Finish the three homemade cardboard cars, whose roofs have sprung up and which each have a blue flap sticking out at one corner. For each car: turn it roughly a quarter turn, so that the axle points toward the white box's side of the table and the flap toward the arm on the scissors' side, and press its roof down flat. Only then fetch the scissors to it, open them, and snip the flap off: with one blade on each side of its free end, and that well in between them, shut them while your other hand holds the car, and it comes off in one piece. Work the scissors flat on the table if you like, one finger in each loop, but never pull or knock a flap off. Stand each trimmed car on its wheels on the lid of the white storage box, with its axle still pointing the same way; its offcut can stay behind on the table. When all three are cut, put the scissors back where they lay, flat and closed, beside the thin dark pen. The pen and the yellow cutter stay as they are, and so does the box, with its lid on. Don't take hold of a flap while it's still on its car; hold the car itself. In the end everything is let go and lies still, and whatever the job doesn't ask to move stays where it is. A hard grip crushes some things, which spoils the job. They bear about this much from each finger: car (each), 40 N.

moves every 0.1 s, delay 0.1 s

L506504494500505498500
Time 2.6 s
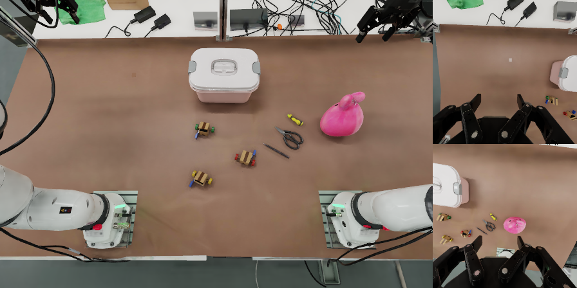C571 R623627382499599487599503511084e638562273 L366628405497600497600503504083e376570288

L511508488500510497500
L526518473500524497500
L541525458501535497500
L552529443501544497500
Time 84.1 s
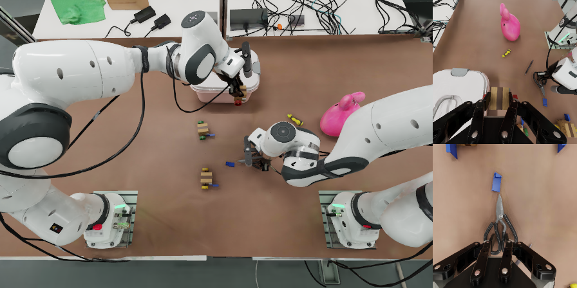C571 R548726308500600500498500600026e613569280 L522673371544590500501500400043e409581294

L519512576500503503490
L518513575501503503490
L517517568501503503490
L516521561502503503490
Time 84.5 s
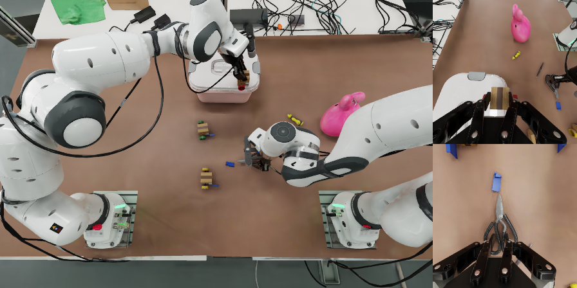C571 R548726308500600500498500600026e613569280 L527675391544590499501498400043e415596306

L513522542502503503490
L511519527503503503490
L508515513503503504490
L505510505504503505490
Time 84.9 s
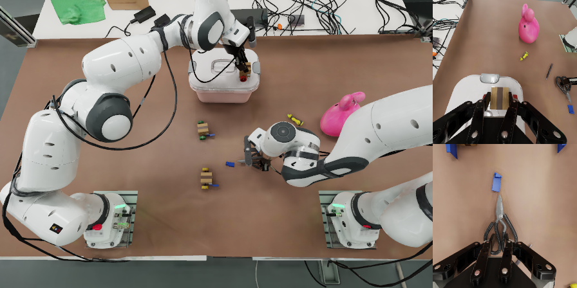C571 R548726308500600500498500600026e613569280 L529680403546589497501497400043e421613314

L502506502504503505490
L499505501504503506490
L497505501503503506490
L496506501503502506490
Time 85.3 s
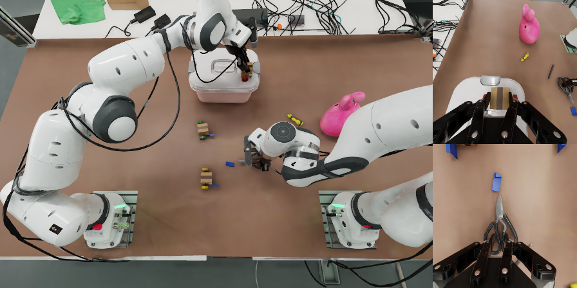C571 R548726308500600500498500600026e613569280 L531680404546589498500497400043e422616315

L497506502503502505490
L497507501503502505490
L499506501503502504490
L500504500502501503490
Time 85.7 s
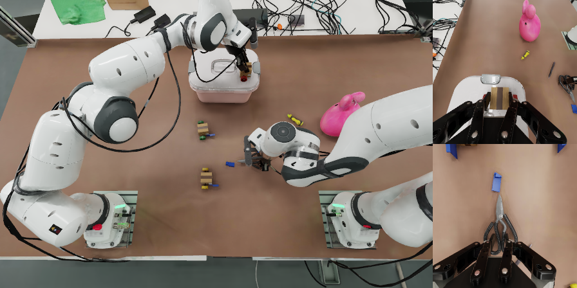C571 R548726308500600500498500600026e613569280 L530681404544590498499499400043e423616314

L500502501
hold
hold
hold
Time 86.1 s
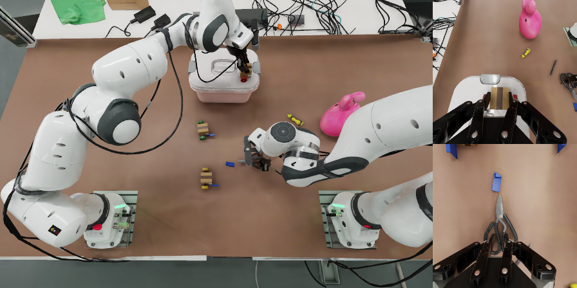C571 R548726308500600500498500600026e613569280 L530682404542591500498500400043e424617314

hold
hold
hold
L499500500499500500518
L499500500499500500518
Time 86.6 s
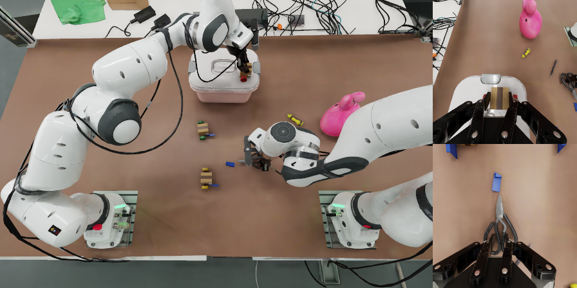C571 R548726308500600500498500600026e613569280 L530682404542591500498501400043e424618314

L499500500499500500518
L500500500500500500514
L501495499
L501490498
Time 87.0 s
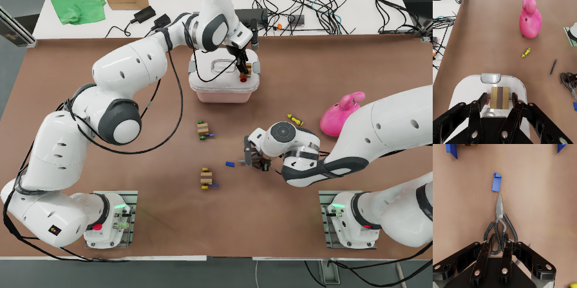C571 R548726308500600500498500600026e613569280 L530682404542591499498500400061e424618314

L493482490
L485475480
L471477464499499500500
L471482463
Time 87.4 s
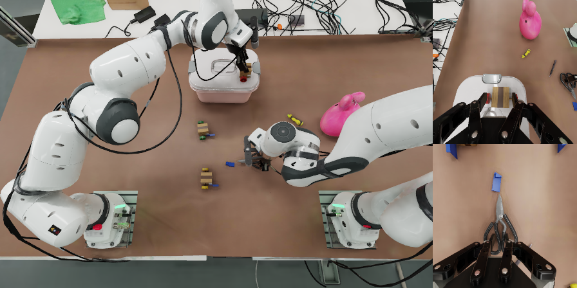C571 R548726308500600500498500600026e613569280 L529679404542591500498501400061e423614313

L458488449
L449494439
L441497430
L433503424499500500500
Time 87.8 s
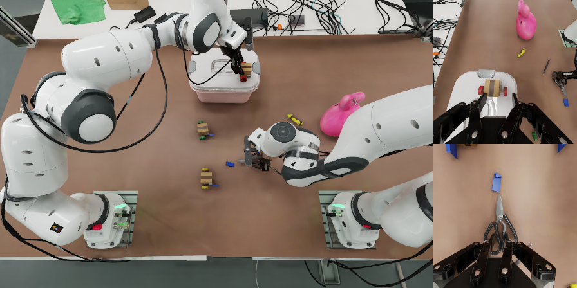C571 R548726308500600500498500600026e613569280 L523675396542591500499500400061e415598308

L428508422
L426523422501499501500
L425536423
L426548425502498502505
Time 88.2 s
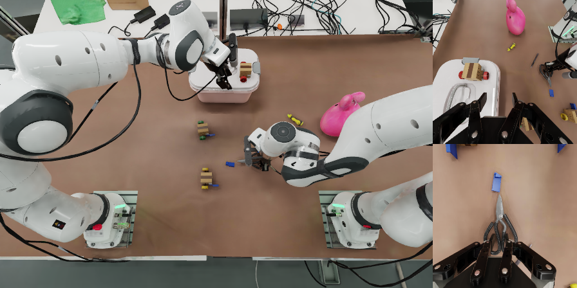C571 R548726308500600500498500600026e613569280 L509678378543590498499499400061e404581297

L426554427502497502505
L429555432502497501506
L431555437502498501500
L441553452503498502500
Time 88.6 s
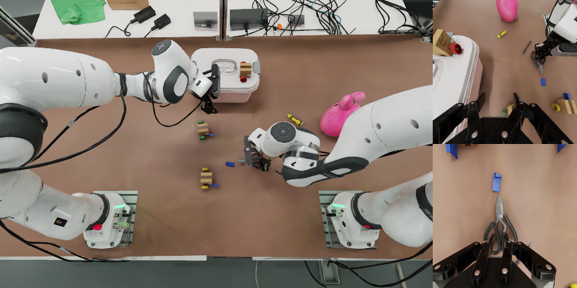C571 R548726308500600500498500600026e613569280 L494694359544590498500497400067e399574288

L452552466503498502500
L465544480503498502500
L476539489503499502500
L483529495502499501500
